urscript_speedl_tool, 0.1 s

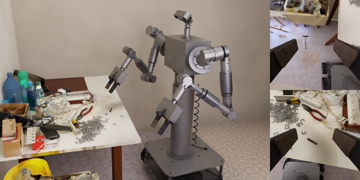R -182 683 1887, -55 80 -23, -38 0 92, 78. L 116 709 1345, -52 82 -22, -36 2 93, 78. Camera 839, 0 34 94, 100 0 0

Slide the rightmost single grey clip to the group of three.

speedl(in_tool([0.003, -0.006, 0.028, -0.08, -0.08, 0.02]), a=5) # right
rq_move(2) # right
speedl(in_tool([0.000, 0.000, 0.000, 0.00, 0.00, 0.00]), a=5) # left
rq_move(0) # left
